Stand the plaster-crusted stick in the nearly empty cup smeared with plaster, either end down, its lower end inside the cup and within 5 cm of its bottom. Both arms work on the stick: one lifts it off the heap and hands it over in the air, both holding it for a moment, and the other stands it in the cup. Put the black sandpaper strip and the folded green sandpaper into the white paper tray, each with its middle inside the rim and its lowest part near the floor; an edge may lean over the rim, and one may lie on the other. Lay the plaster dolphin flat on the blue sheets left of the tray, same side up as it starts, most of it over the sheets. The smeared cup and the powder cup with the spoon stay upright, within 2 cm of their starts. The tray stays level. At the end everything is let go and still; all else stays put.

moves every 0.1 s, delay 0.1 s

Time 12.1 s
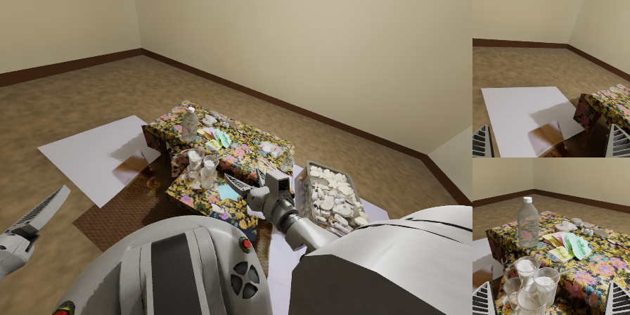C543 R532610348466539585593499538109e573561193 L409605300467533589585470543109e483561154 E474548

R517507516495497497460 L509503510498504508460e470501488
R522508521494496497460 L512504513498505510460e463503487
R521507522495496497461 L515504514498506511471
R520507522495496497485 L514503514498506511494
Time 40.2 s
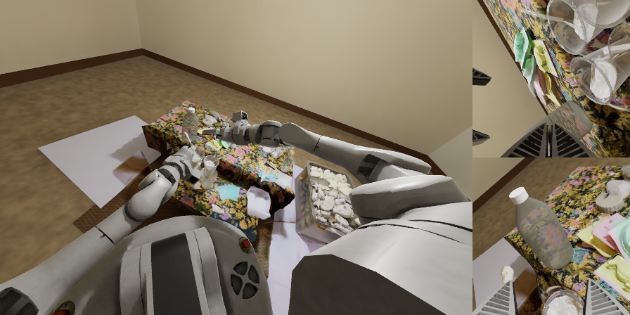C543 R499625413443559557582542539075e608560306 L480636398512537592447581474003e425593249 E474548

R531504496510516496500 L510497494491494484498
R530504495510516496500 L511497494491494484498
R530507494510516496500e501522478 L510496494491494484498
R527506493510515497500e496530477 L509496495491494484498
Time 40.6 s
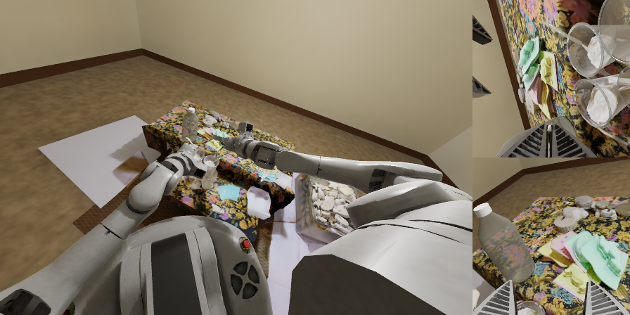C543 R512626413463550578592530524075e612561298 L484635396515547587469586459003e429595248 E474548

R527512489508516497500 L509496495490494483498
R527509492509516497500 L509497495490494483498
R527508494508515498500 L509496495491494484498
R530509495507516498500 L509497495491494484498
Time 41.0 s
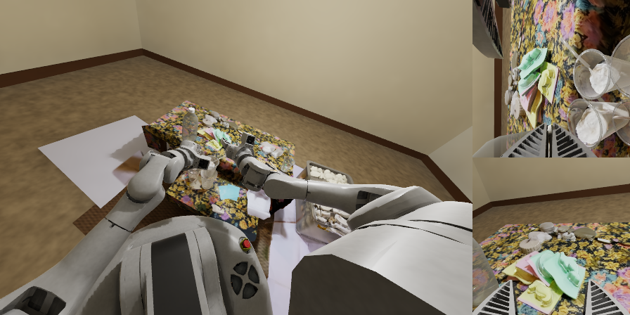C543 R524627411485539591597522507075e609574290 L488633394520555581494584446003e434597248 E474548

R532510495502515498500e481534472 L509497495491494485498
R533513494497514499500e469547450 L508497495491494485498
R525521488495510498500 L506497497494496490498
R523533481490509499500 L505498497495497491498
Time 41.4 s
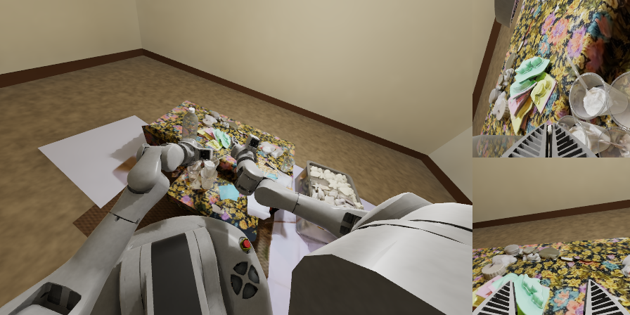C543 R537627412505534594597520488075e599588278 L491632392526560576515575436003e439597249 E474548

R531516493491512499500e453534459 L506499496493496488498
R527518491491511500500e450530463 L505499497493496490498
R524523487490510501500 L506498497493496490498
R530516492490511501500 L505498497493495488498
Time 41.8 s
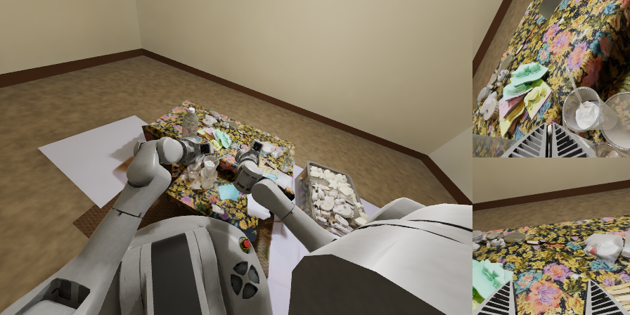C543 R549633409519544588595516471075e583599265 L494631390531562572529566431003e442597250 E474548

R526514493491510501500e442514488 L505498497494495489498
R523513493492511501500e438509495 L506500496493496489498
R527513495491512501500 L507500496492496488498e497497507
R523511496492510501500 L505500497494496490498e493496507
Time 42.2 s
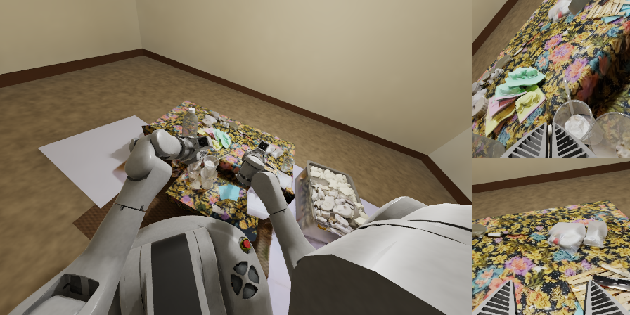C543 R562638407533553578589510455075e561604261 L497630389538563568543553427003e446597251 E474548

R524510496493510500500 L500500498494495491498
R530511496492512500500 L502499497493495489498
R524510497492510501500e455491523 L505498497493496490498
R520509498493510501500e460489526 L507498496492496488498e494496507
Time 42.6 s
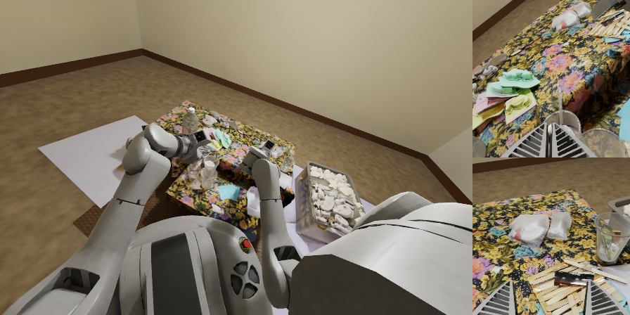C543 R575642405545561565581503441075e544603267 L498629387544563565555539426003e445596253 E474548

R524510498493511501500 L508497496491495485498e492496508
R512507500495506502500 L501499497490493486498
R501501501 L504499496490493485498
Re483493502 L508504495491495486498e497499502
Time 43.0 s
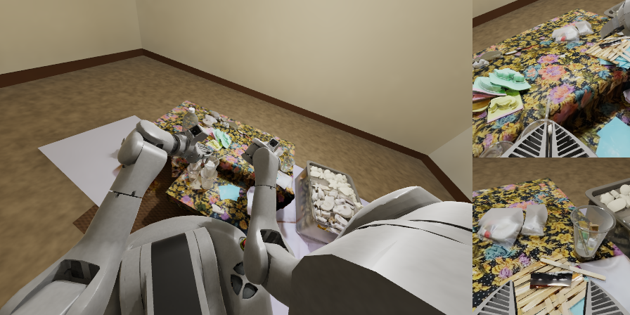C543 R582645404551566555574499433075e533599276 L501628386552560560566516427003e445595255 E474548

R502501499e481493501 L508512495492496488498e492500500
R496501500 L498528499495497495498
L497537500498498498498
L499530498
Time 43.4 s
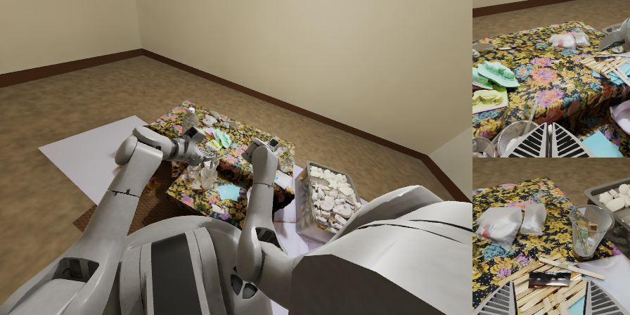C543 R583645404551566555573499432075e529597277 L504633385558557558571500429002e444595255 E474548

Re487494500 L499530497e492502496
Re486494500 L499535499e490501497
R497501500 L495537499
L497530499
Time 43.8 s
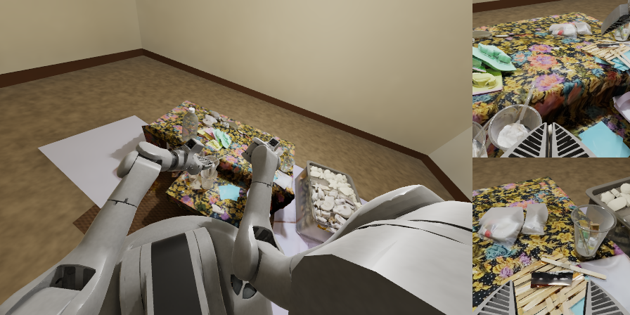C543 R582645405551566555574499432075e526596277 L505646384558557558571499429002e443596253 E474548

R502501499 L497525499
R502501499 L497522499
L498519499
Re493497499 L498513499
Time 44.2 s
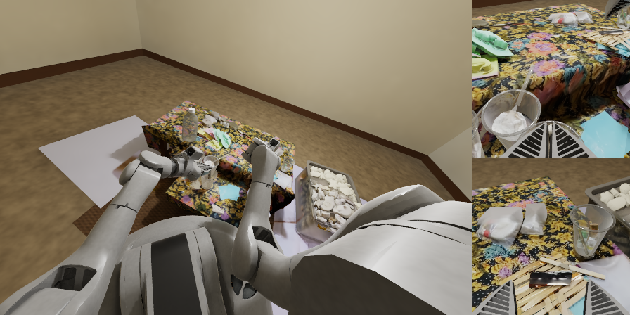C543 R583645404551566555574499432075e526596277 L505655384558557558571499429002e442596253 E474548

Re493497499 L498510499e493498502
R498500500 L498510500e492498503
L494511500
L496509500
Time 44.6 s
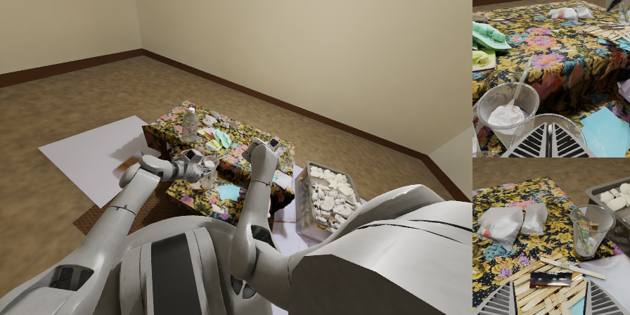C543 R582645404551566555574499432075e525595277 L505658384558557558571499429002e440596253 E474548

L498508500
L498506500
L498506500
L498506500
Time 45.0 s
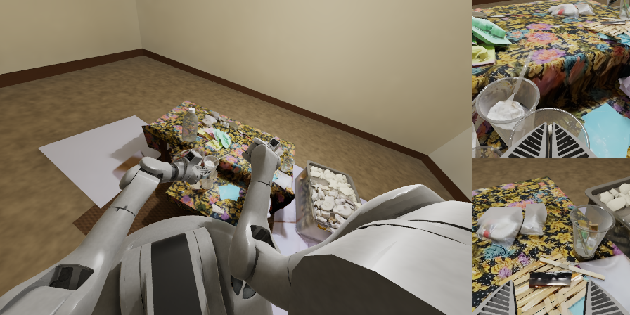C543 R583645404551566555574499432075e524595277 L504660384558557558571499429002e440596253 E474548

L498505500
L499503501
L498502501
hold
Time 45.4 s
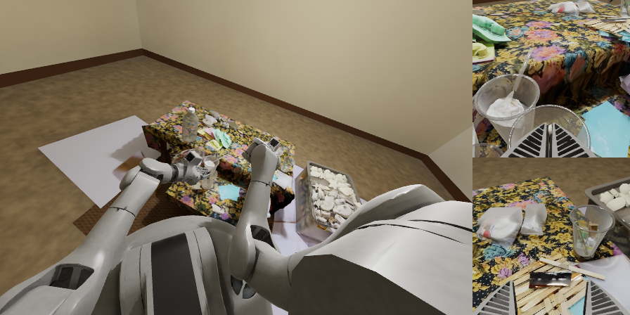C543 R583645404551566555574499432075e524595277 L504662384558557558571499429002e440596253 E474548

hold
R503505504 L499501500499500500522
R506510507 L499501500499500500522
R512517513501499499500 L498496498500500500515
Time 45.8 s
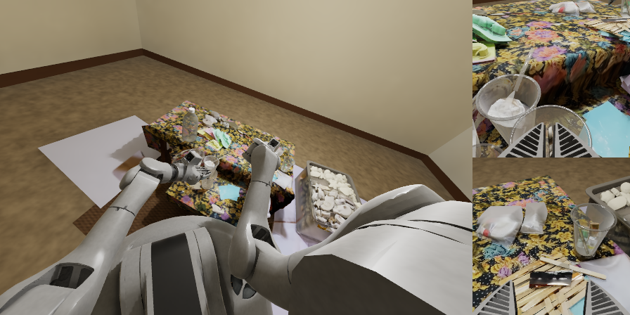C543 R583647405551567555574499432075e525595278 L504661384558558558571499429015e440596253 E474548

R516523517501498499500 L497491495
R514517512 L496494495
R511513511 L491487492
R510515514500499500500 L487476488
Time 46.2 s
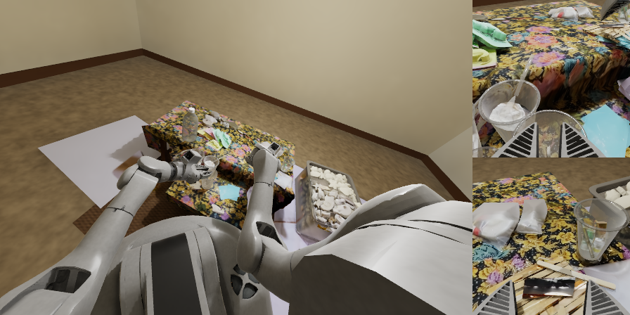C543 R588654410551566556575498434075e530597281 L503657383559557558571499429022e439596252 E474548

R509513511 L487479490
R506508508 L485480490
R504506506 L482476489
R504505505 L480474489
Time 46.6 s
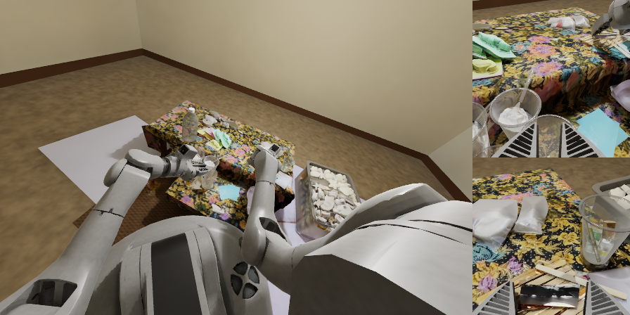C543 R591659414550566556575498434075e532597284 L499647379559557558570499429022e437597248 E474548

R502503504 L474479491
R501502503 L468482493
R500501502 L467483494
L467485497e474493498
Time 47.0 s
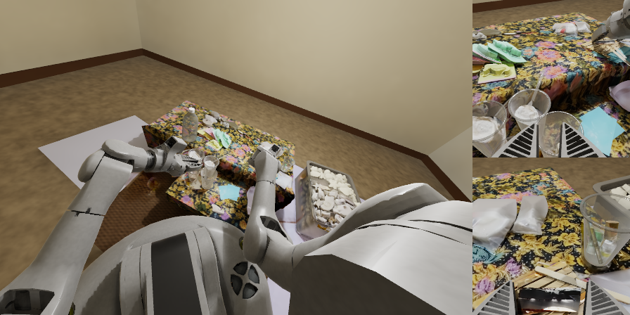C543 R592660415550566556575498434075e533597285 L489638375559557558571499429022e431597245 E474548

L469488498e473491499
L469491500
L477492499
L485494499
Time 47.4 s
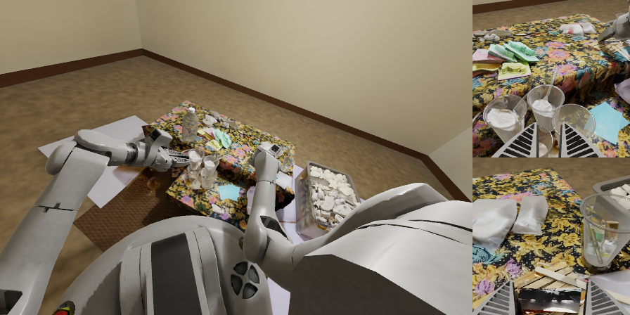C543 R592660415550566556575498434075e533597285 L478633374558557558571499429022e423595244 E474548

Re505502498 L488496499
Re505502498 L489496499e484492500
L490496499e483492500
R498501500 L488498500
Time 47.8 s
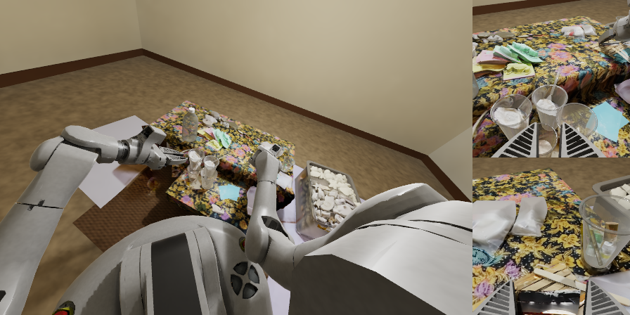C543 R593660415550566556575499434075e534597285 L474631374559557557571499429022e419593244 E474548

L492498500
L493498500
L493498499
L494497499e488493500
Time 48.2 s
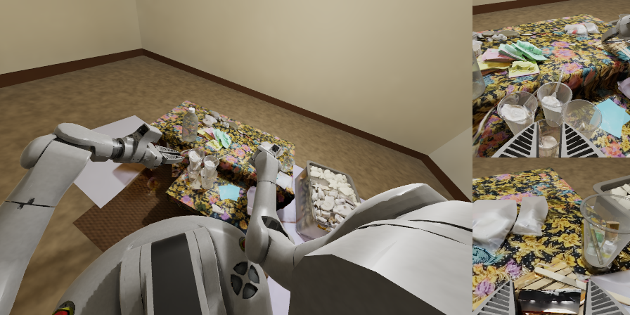C543 R593660415550566556575498434075e534597285 L470630374558557558571499429022e416592243 E474548

L495498500e488493501
L493500501
L498500500
hold
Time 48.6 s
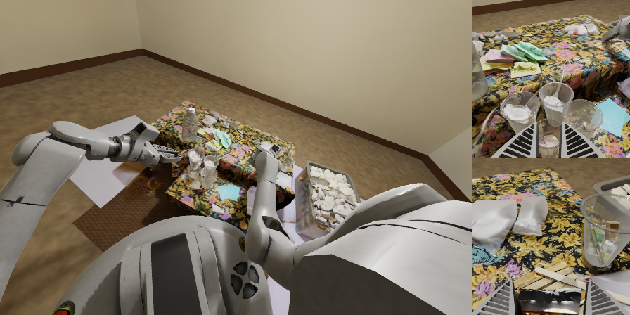C543 R593660415550566556575499434075e535597285 L469629374558557558571499429022e413590243 E474548

hold
R500500500500500500478
R500500500500500500478
R500500500500500500491
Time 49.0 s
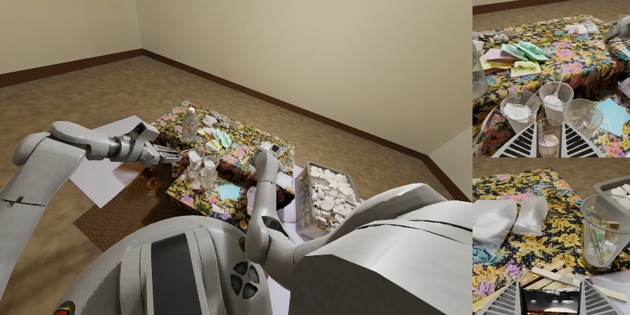C543 R593660415550566556575499434061e535597285 L469629374558557558571499429022e413590243 E474548

R500501500500500500493
R500501500500500500493
R500500500500500500493
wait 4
R500496499
R500492499
R499484497
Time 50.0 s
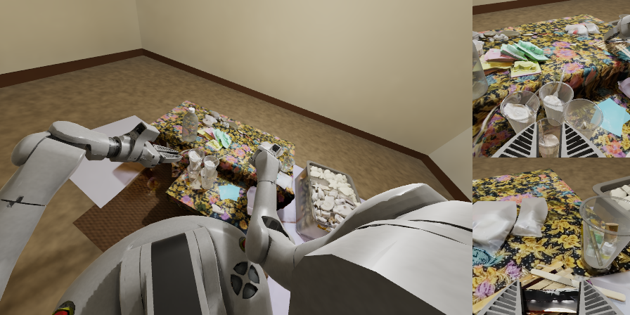C543 R593659415550566556575499434060e534597285 L469629374558557558571499429022e413590243 E474548

R497479494
R496483494
R496489495
R498495497
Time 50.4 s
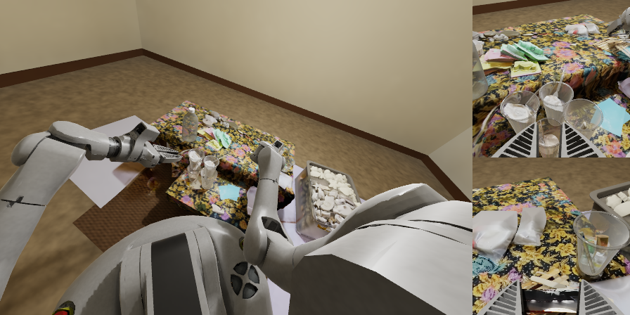C543 R592652413551566556575499434060e533597284 L469629374558557558571499429022e413590243 E474548

R499499498
hold
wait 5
R497500494500497501490
R495499487499495501490
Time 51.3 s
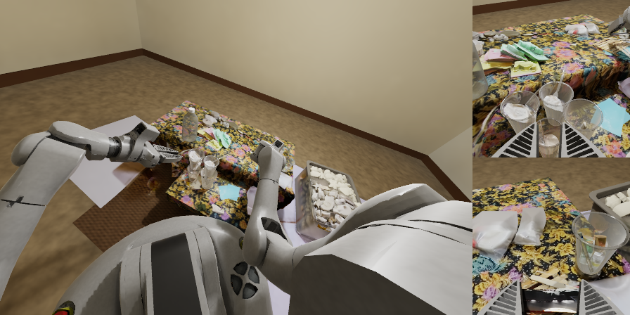C543 R592651412550566556576499435060e533598283 L469629374558557558571499429022e413590243 E474548

R493501476498491500504
R489501468497487500500
R494503472497490500500
R495503472497490500490
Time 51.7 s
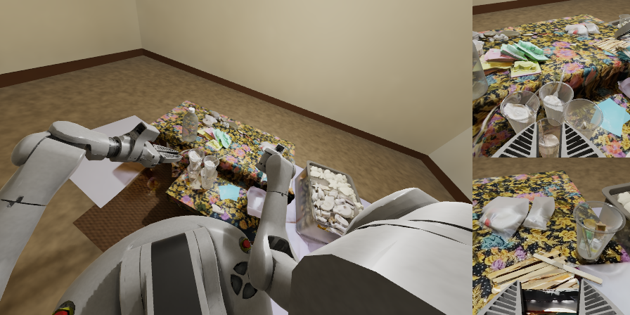C543 R588651403541568561584498445060e538601272 L469629374558557558571499429022e413590243 E474548

R491502469497486501490
R495502472497488500504
R498503471497488499500
R495502467496486500500e542503467
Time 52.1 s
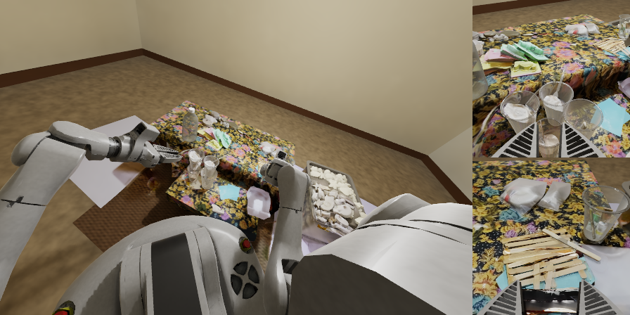C543 R582651392528571565592498462060e546603261 L469629374558557558571499429022e413590243 E474548

R500502471497489499490e539501473
R504502472497489498490
R497502468496486500504
R499502473497489499500
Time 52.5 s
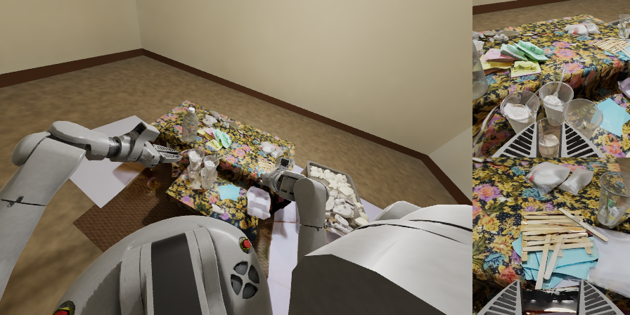C543 R578652381515574566598498480060e560603250 L469629374558557558571499429022e413590243 E474548

R499507475497488499500e548487472
R495511473497485501490e560480470
R505523481497486499490
R506534490497488499504
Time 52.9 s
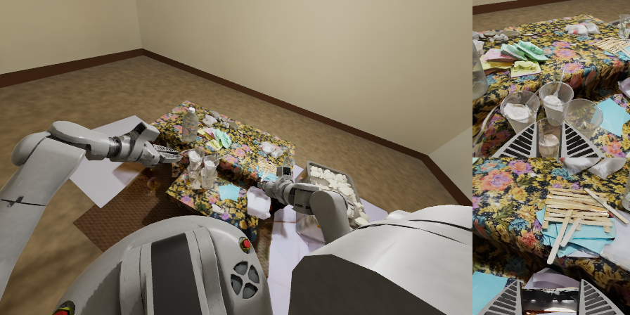C543 R575656370500577564600500500060e578598239 L469629374558557558571499429022e413590243 E474548

R506526496498493498500
R507525500499494498500
R504531504499493500490
R506530504499494499490
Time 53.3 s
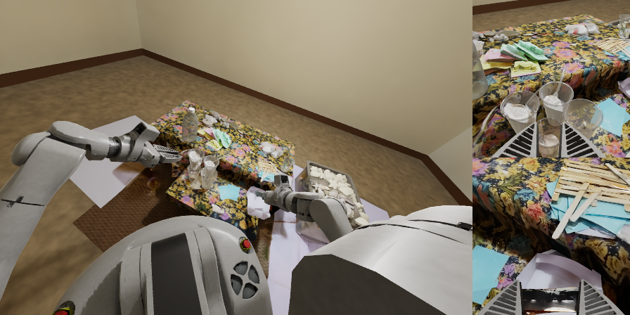C543 R575668368493579561599500512060e589593237 L469629374558557558571499429022e413590243 E474548

R506526505500495499504
R504523504500497499500
R505519504500498499500
R503514505500498500490
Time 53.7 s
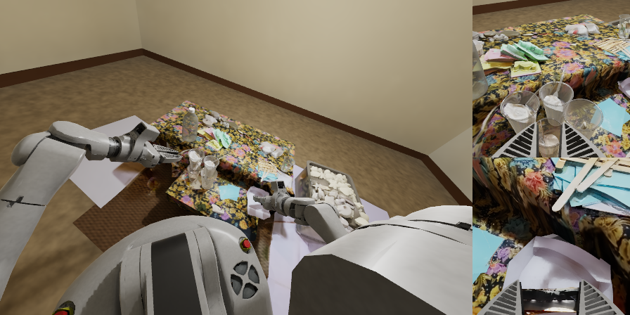C543 R576679369489580559598500518060e593591239 L469629374558557558571499429022e413590243 E474548

R503507505
R502506505501499499504
R501507505
R502506504
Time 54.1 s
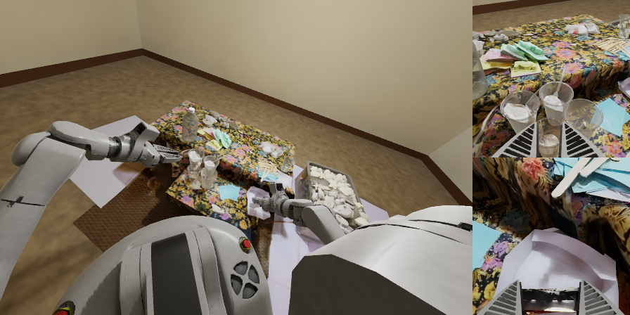C543 R576684369488580559598500519060e593592241 L469629374558557558571499429022e413590243 E474548

R502504504501500500490
R502504504
R501504504501500499504
R501504504
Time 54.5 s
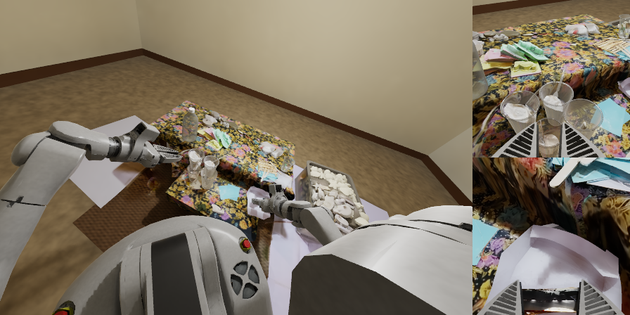C543 R576686369488580559598500519060e592592241 L469629374558557558571499429022e413590243 E474548

R502504504
R503502504501500500490
R502500504
R502499504501500499504
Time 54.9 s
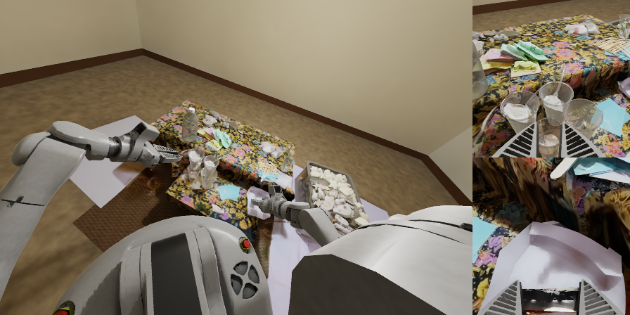C543 R576688369488580559598500519060e592592241 L469629374558557558571499429023e413590243 E474548

R502498503
R501498503
R501499503500500500490
R501499502
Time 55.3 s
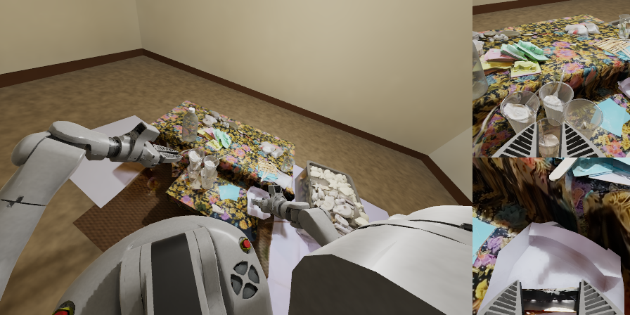C543 R576688370488580559598500519060e592593241 L469629374558557558571499429023e413590243 E474548

R501500501500500500504
hold
hold
R501499501500500500514
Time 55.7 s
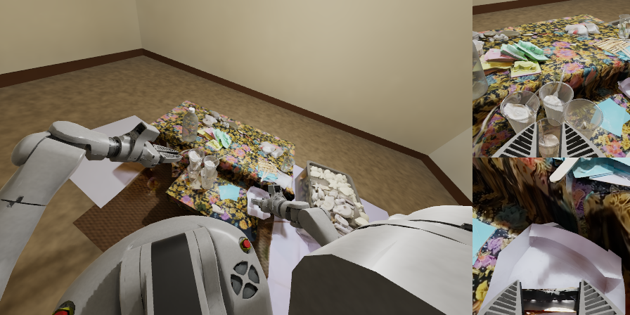C543 R576688370488580559598500519060e592593242 L469629374558557558571499429023e413590243 E474548

R501499501500500500511
R501500500500500500506
hold
hold
